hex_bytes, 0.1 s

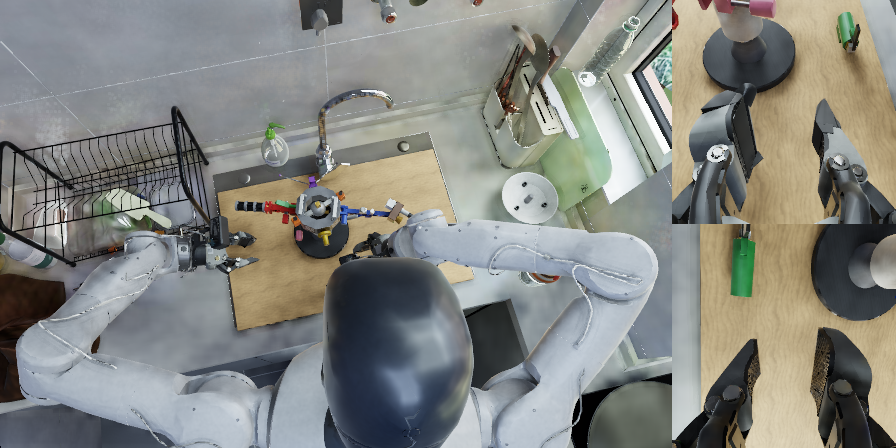R 53 1088 282, -50 87 5, -31 -23 92, 37. L -214 1095 305, 92 37 16, 17 0 -99, 36. Camera 1243, -1 95 32, 100 1 0

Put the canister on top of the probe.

7E57868F686D8298BAAE5800800800800800800B23
